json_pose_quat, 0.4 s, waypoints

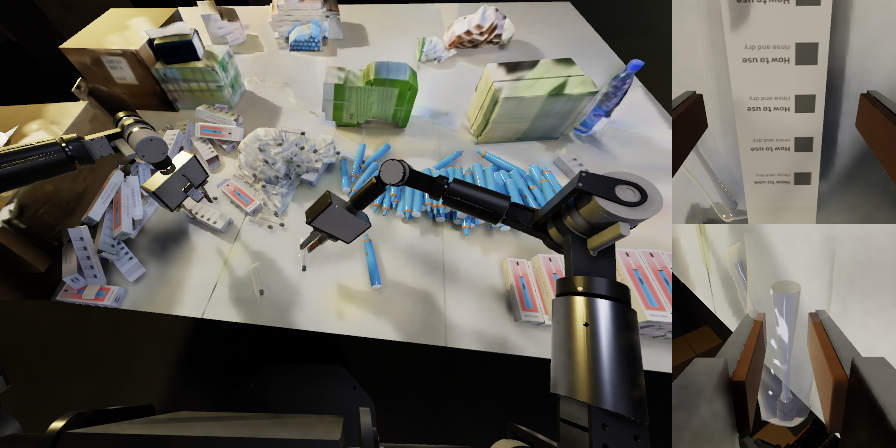R 512 -67 79, -28 71 -65, 1 -67 -74, 17. L 651 270 70, 0 0 -100, -89 46 0, 61. Base. Head 0 46. Camera 208 -177 686, 52 5 -85, 2 -100 -5
{"right": {"position": [0.512, -0.067, 0.079], "rotation": [0.399, -0.906, -0.061, 0.129], "gripper": 0.017}, "left": {"position": [0.651, 0.270, 0.070], "rotation": [0.001, -0.517, 0.856, -0.001], "gripper": 0.061}, "base": [0.000, 0.000, 0.000], "head": [0.000, 0.798]}

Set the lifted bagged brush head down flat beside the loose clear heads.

{"right": {"position": [0.512, -0.066, 0.078], "rotation": [0.392, -0.908, -0.062, 0.131], "gripper": 0.000}, "left": {"position": [0.653, 0.274, 0.068], "rotation": [-0.001, -0.523, 0.852, 0.000], "gripper": 0.062}}
